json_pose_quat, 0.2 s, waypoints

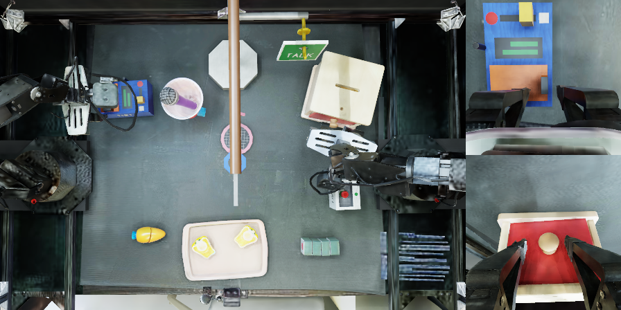R 117 -260 64, 42 -12 -90, 25 97 -1, 41. L 167 321 82, 1 -24 -97, -100 -5 0, 29. Camera 19 -3 861, 4 0 -100, 0 -100 0
{"right": {"position": [0.117, -0.260, 0.064], "rotation": [0.222, 0.124, 0.967, -0.034], "gripper": 0.041}, "left": {"position": [0.167, 0.321, 0.082], "rotation": [0.084, 0.720, -0.683, 0.089], "gripper": 0.029}}

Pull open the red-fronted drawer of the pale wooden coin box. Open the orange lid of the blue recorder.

{"right": {"position": [0.122, -0.260, 0.058], "rotation": [0.219, 0.128, 0.967, -0.031], "gripper": 0.040}, "left": {"position": [0.166, 0.317, 0.079], "rotation": [0.085, 0.718, -0.685, 0.091], "gripper": 0.028}}
